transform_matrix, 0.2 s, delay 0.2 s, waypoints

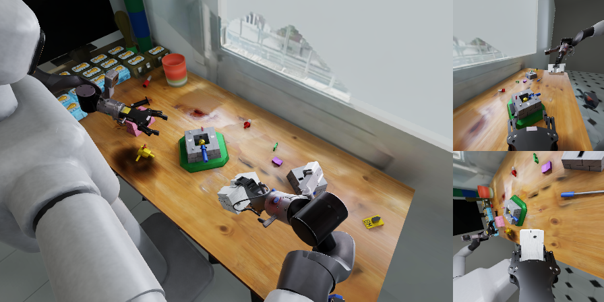R 310 -270 168, 14 70 -70, -9 -70 -71, 54. L 322 134 135, 49 -83 -25, -86 -51 1, 70. Camera 49 -447 735, 45 43 -78, 69 -73 0
right matrix: 0.986 -0.085 0.140 0.310 -0.160 -0.696 0.700 -0.270 0.038 -0.713 -0.700 0.168; gripper: 0.054
left matrix: 0.138 -0.860 0.492 0.322 -0.214 -0.511 -0.833 0.134 0.967 0.009 -0.254 0.135; gripper: 0.070

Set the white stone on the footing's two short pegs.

right matrix: 0.992 -0.080 0.100 0.308 -0.127 -0.516 0.847 -0.217 -0.017 -0.853 -0.522 0.181; gripper: 0.014
left matrix: -0.050 -0.898 0.436 0.318 -0.134 -0.427 -0.894 0.129 0.990 -0.103 -0.099 0.150; gripper: 0.071
